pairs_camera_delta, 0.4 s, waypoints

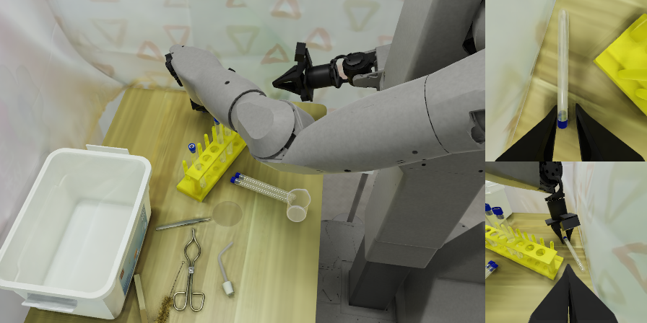R 91 -202 1264, -92 10 38, 15 -80 58, 0. L -88 -154 1368, 29 42 86, 24 84 -49, 26. Camera 1002, 0 -62 -79

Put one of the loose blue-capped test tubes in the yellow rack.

R: position x=+0 y=+0 z=+0 | L: position x=+6 y=-1 z=+10 rotation rx=+0.5 ry=+0.4 rz=+0.2 grip=+1
